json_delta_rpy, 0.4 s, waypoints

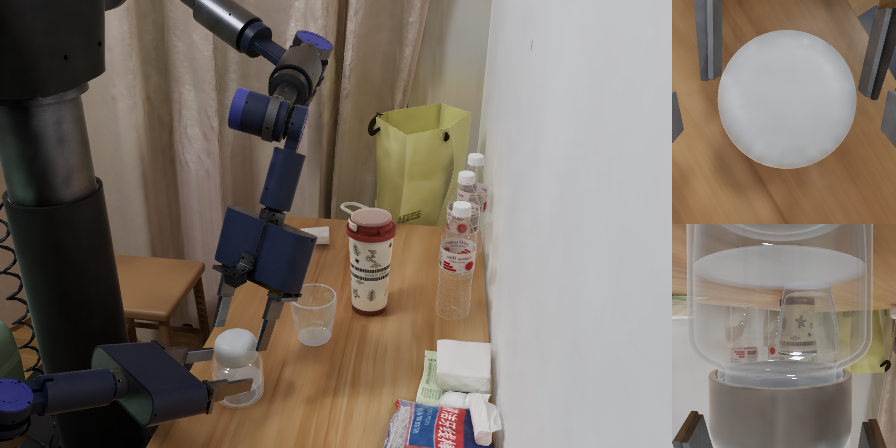R 295 -196 59, 56 74 -37, -80 60 0, 90. L 317 -170 113, -22 -36 -90, -86 51 0, 83. Camera 581 -943 680, -14 89 -44, 99 16 0

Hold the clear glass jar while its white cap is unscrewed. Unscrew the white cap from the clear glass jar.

{"right": {"position": {"x": 6.2, "y": 8.4, "z": -4.0}, "rotation": {"roll": -0.2, "pitch": 0.1, "yaw": 0.1}}, "left": {"position": {"x": -4.3, "y": -3.2, "z": -11.4}, "rotation": {"roll": 0.1, "pitch": 0.1, "yaw": -0.1}, "grip": 0.89}}
